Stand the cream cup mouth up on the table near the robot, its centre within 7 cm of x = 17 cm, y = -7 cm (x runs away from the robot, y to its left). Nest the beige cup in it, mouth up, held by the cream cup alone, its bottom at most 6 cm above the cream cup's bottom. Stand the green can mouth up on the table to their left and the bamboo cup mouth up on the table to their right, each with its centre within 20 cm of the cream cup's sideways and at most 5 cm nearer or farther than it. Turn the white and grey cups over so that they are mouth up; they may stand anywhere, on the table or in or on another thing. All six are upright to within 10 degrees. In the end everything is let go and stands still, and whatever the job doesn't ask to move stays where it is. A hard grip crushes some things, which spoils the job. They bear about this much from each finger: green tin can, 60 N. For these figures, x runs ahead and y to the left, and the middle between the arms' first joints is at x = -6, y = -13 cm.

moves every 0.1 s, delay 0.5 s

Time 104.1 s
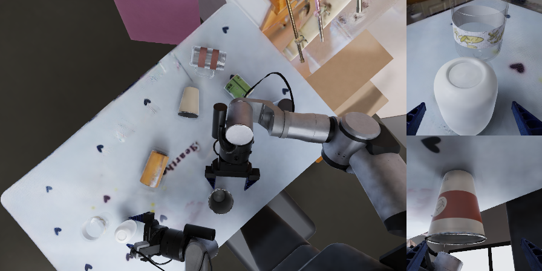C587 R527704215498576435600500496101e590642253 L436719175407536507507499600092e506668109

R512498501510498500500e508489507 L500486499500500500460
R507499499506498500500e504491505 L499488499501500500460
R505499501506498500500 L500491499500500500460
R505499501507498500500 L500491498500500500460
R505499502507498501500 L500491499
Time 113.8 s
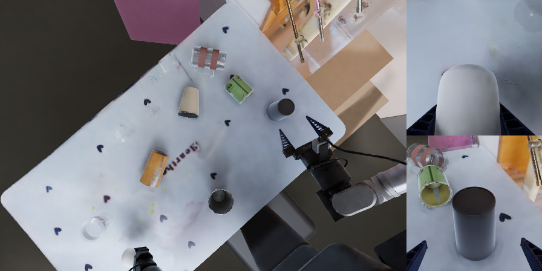C587 R580707271458536584589500545101e646633242 L445718152450586503506500600059e493652088

L513499498498499482490e479489506
L514500498498500481490e476485505
L514500498498500481490
L515501499499499481490
L514502499499499481490e483490509
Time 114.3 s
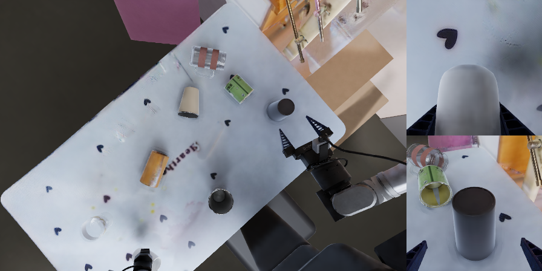C587 R580707271458536584589500545101e646633242 L454717152483599501507500600059e485650091

L514503499498499481490e481488510
L510506497497499482490
L509507498498499481490
L505507499498499480490e484496524
L502507500498499480490e481494530
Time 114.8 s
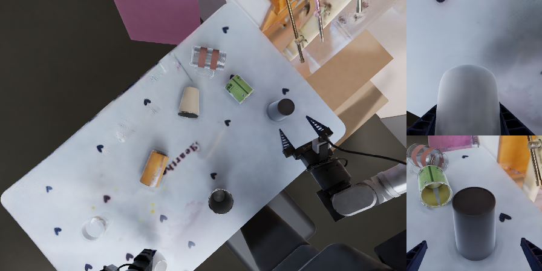C587 R580707271458536584589500545101e646633242 L464718152520598500507499600059e477647096

L498507498498499483490
L500507499498499485490
L500504500498499490490
L500504500498499494490e492494517
L500505500499499496490e492492514
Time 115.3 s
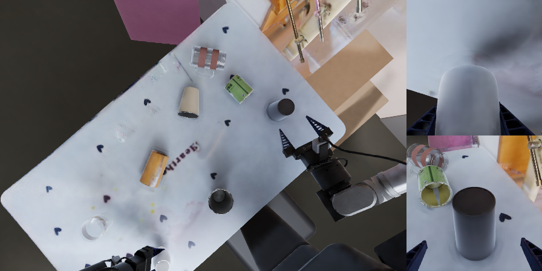C587 R580707271458536584589500545101e646633242 L468720151550587497507499600059e470644105

L498505497
L499503499
L499503500
L499502500
hold
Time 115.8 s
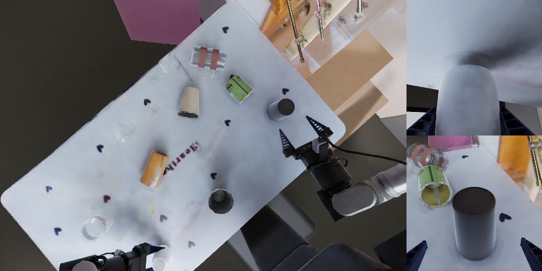C587 R580707271458536584589500545101e646633242 L469723151566575496507499600059e465644118

hold
hold
R501500499 L500500500500500500528
L500500500500500500528
R499504504 L495493500500500500523
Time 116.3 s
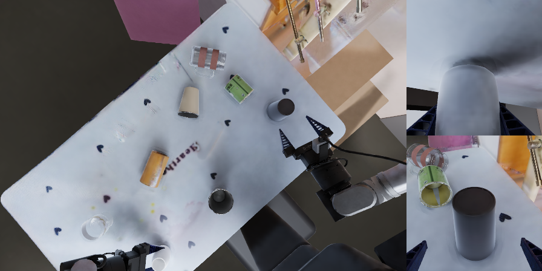C587 R580707271458536584589500545101e646633242 L469724151567574496506500600058e464643120

R496508508 L491486501500500500505
R493512515 L485477501500500501500
R491514518 L482471501501500503500e486476492
R493511516 L485475502501501503500e486475492
R492512517 L490479495499503506500
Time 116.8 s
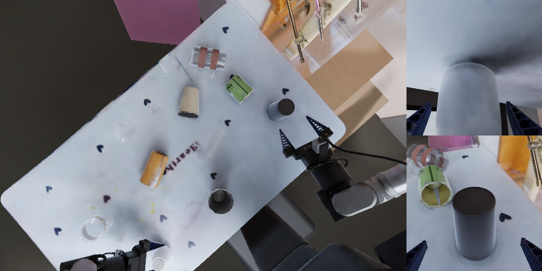C587 R580707271458536583589500545101e645634243 L468724151567574496506500600082e464642120

R490516521 L494477494500503508500
R490515522 L501479489502503510500
R492513519 L509486487502503510500e500469461
R494509513 L513490485501504510500e501467466
R496506509 L513491485500504510500
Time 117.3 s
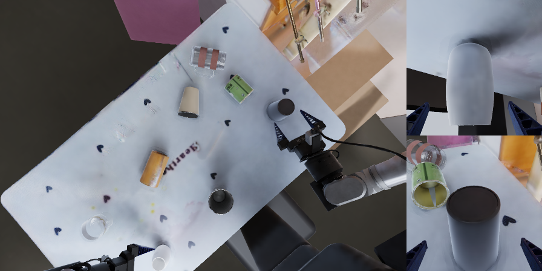C587 R577713278458536583589500545101e642636244 L461712151564577496507500600085e459633116

R498503504500501500460 L511493489501504510500
R499501502500501500460 L508495492502504510500
R499493501500500500460 L507496494501503509500
R499487501500500500460 L506497495501503508500
R500487501500500500460 L504498497501502506500
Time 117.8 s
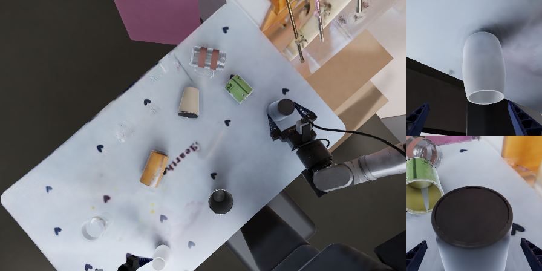C587 R573720286458536583589500545101e638638245 L463704145546589495511500599085e458618099

R499489500500500500460 L504498496501502505500
R500491501500501500460 L503498497501502506500
R499491501 L504498497500501505500
R499492501 L504498498501501504500
R499495502 L502499498
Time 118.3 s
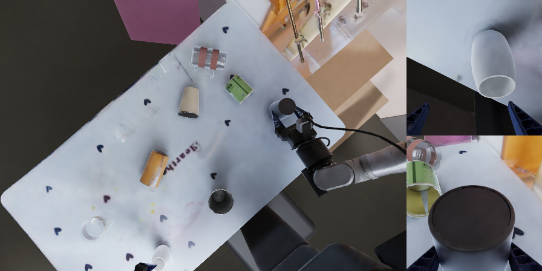C587 R573717287458536583589500545067e639637246 L464702143531595495515500599085e460607092

R499497502 L503499496500502504500
Re503501497 L504498496501502507500
Re503501497 L505498497501502505500
L505498497
L503499498500501502500
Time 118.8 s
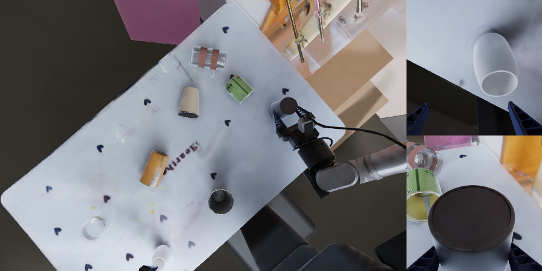C587 R573713287459537583590500544067e640635247 L465701142523597496517500599085e461601090

L502499499
L503500499
hold
hold
hold
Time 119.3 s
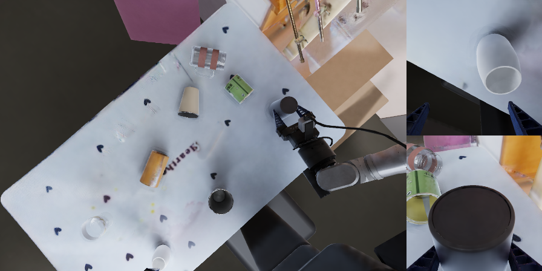C587 R573713287459537584590500544067e640634246 L466700141515599497519500598085e461596089

hold
hold
hold
R500500498497500499490 L499501506501503501500
R499500495495500498490 L498502512501506502500
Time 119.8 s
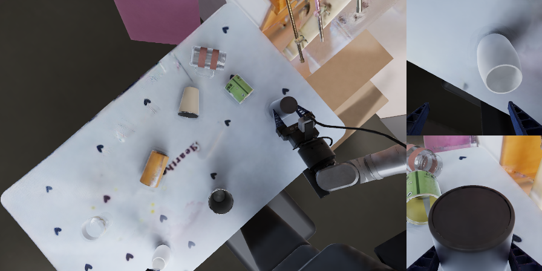C587 R573713287459536584590500544067e640634247 L466700140514599497520500598085e461596089

R497498493490502495490 L498503523502511505500
R495498491485503493490 L496504531502514507500
R492495490484502494490 L497503537503516507505
R492495489484502494490 L496504538504517507505
R492496489483502494490 L497504537505517506505
R491496490483503494490 L497504536504517506500
R492496491484503494490 L495505536504516507500
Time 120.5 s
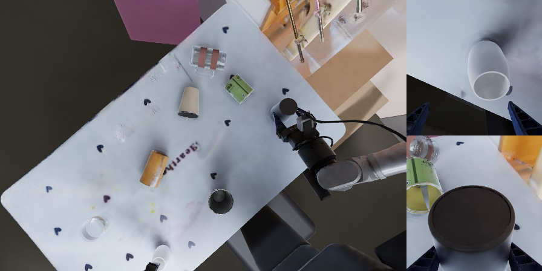C587 R573714284465552578591499542067e640630249 L465702148507600497533501594085e460605092

R492496491484502495490 L495505536505516506500
R493497491484503495490 L495505535505517506505
R493497492484503495490 L495504535506516506505
R493499494484503495490 L496505535506516505505
R494500495484503494490e489497506 L495505535506516505500e502515515
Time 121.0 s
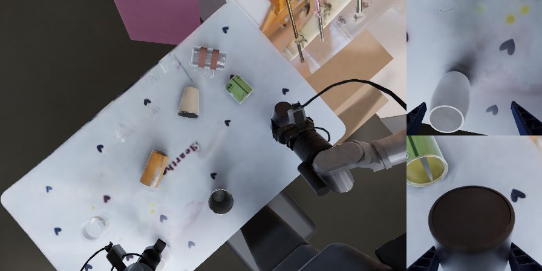C587 R571714276477578558593499537067e637620256 L462704167494600504560500580091e457620102

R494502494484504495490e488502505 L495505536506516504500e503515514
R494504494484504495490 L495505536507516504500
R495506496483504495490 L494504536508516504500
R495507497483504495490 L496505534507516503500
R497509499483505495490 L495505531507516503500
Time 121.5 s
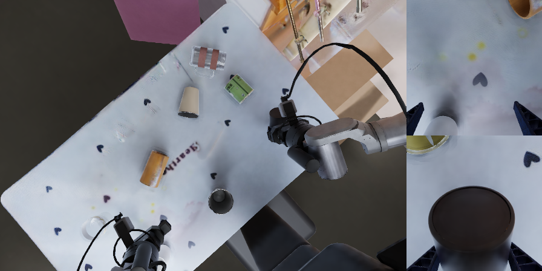C587 R569714270489595531594500533067e631615261 L460706185487598518582500558097e457627111

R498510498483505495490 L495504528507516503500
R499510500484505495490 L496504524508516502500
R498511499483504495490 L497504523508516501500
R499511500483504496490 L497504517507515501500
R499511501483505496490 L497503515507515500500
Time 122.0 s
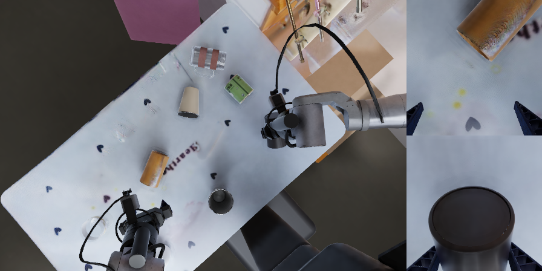C587 R567718265499600502596500529067e624618263 L458708201489594533594500533097e458632116

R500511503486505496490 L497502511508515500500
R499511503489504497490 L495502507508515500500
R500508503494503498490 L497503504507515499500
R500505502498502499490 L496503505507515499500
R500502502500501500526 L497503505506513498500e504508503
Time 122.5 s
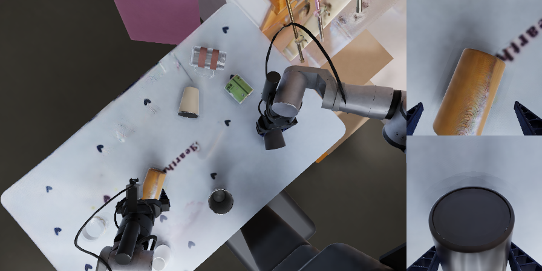C587 R567724262507594467597501524067e611627263 L458710214501587550600499499097e458632117

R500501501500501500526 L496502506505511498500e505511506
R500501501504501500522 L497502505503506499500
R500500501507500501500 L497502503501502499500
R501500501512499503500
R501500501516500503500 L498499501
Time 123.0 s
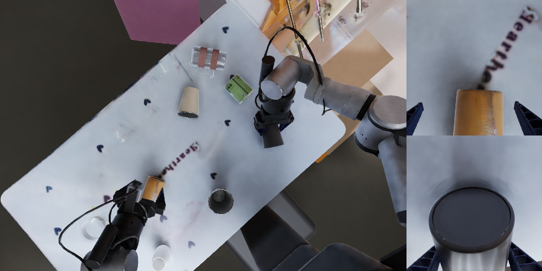C587 R566728263508590458598500521068e602632261 L457710218516579559596500473097e458632117

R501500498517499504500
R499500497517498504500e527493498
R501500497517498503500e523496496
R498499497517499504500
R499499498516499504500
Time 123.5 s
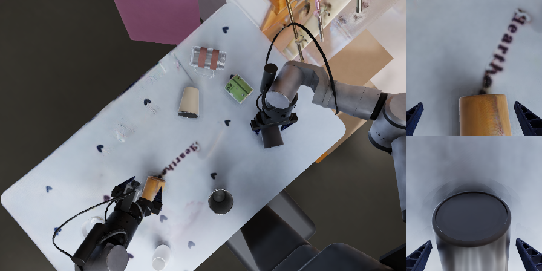C587 R566728264506596471598500519091e609629262 L456711219523577560594500465097e459635119

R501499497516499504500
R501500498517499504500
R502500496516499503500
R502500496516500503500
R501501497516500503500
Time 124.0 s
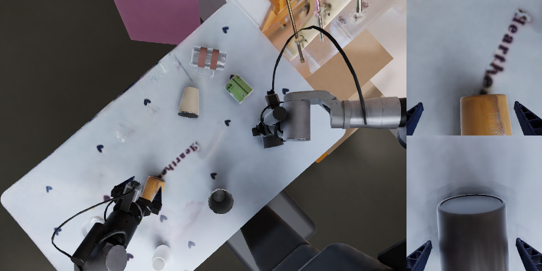C587 R565728266499600507598500520091e621626261 L456711219523577560593500464097e459635119

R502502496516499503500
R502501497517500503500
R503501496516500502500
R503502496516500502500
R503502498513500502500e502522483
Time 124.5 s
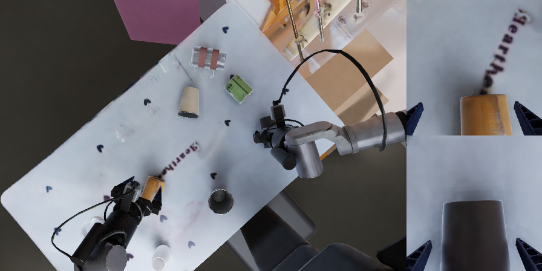C587 R565727267492593536598501520091e625629258 L456711219523577560593500464097e459635119

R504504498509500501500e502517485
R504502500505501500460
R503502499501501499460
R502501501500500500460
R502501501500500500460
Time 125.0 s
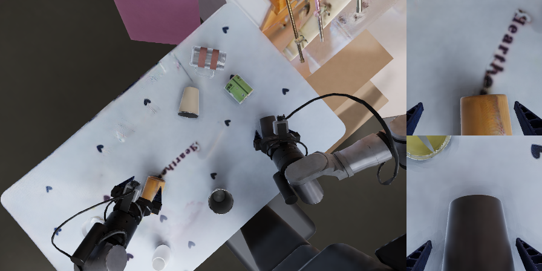C587 R564726267486576563598501520091e625640252 L456711219523577560593500464097e459635119

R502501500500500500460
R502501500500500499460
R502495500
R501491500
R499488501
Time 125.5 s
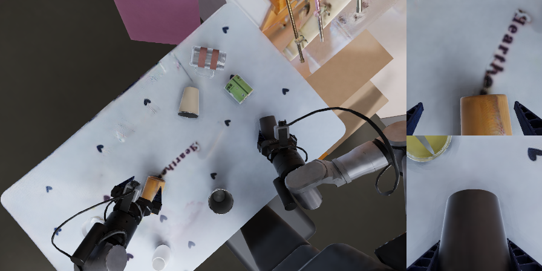C587 R565727267486572568598501520067e625644249 L456711219523577560593500464097e459635119

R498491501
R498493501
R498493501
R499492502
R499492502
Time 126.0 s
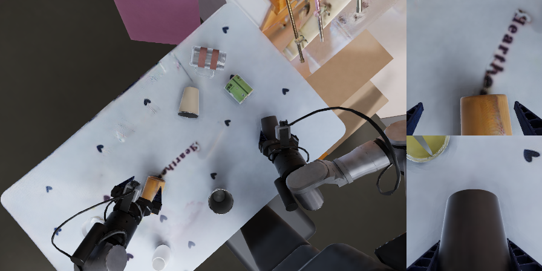C587 R566724267487573568598499520067e626643249 L456711219523577560593500464097e459635119

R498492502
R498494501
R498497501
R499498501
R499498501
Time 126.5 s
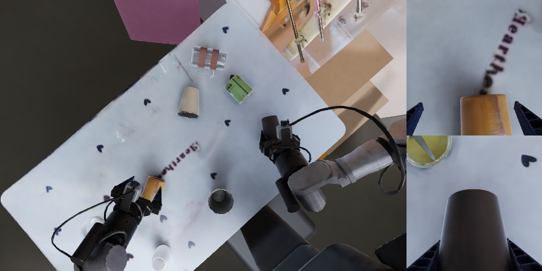C587 R566721267487573568598499520067e626642250 L456711219523577560593500464097e459635119

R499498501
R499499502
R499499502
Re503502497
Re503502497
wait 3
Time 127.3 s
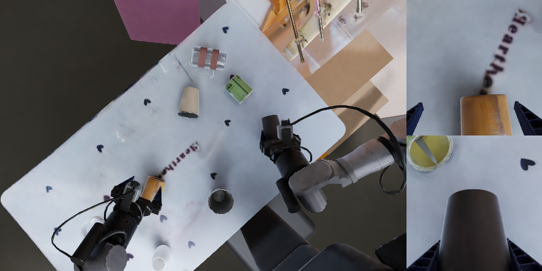C587 R566720267486572568598500520067e626641250 L456711219523577560593500464097e459635119

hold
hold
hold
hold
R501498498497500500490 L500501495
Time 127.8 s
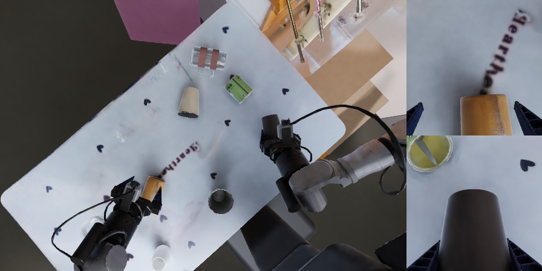C587 R566720267486572568598500520067e627641250 L456711219523577560593500464098e459635118

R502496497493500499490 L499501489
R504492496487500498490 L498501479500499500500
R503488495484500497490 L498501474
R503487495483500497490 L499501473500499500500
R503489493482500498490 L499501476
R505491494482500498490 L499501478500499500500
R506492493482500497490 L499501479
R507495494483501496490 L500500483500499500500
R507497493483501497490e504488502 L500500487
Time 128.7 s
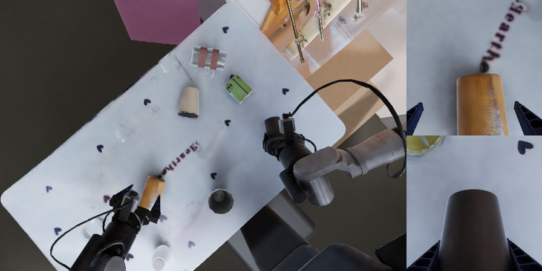C587 R568718264490586551598499520067e630633254 L455711211522576561594500465097e459633112

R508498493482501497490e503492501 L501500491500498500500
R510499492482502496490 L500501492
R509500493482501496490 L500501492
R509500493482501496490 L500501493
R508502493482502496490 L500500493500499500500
